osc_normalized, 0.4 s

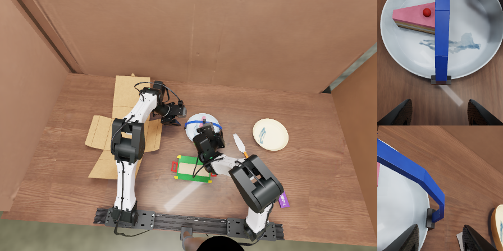R 410 -101 79, 85 -34 -40, -2 -78 62, 37. L 457 93 84, -2 -64 -77, -100 3 0, 47. Camera 17 28 932, 44 2 -90, 8 -100 2

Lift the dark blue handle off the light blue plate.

[0.032, -0.014, -0.014, 0.002, -0.003, -0.004, 0.23, -0.005, -0.023, -0.033, 0.001, 0.003, 0.001, 0.01]
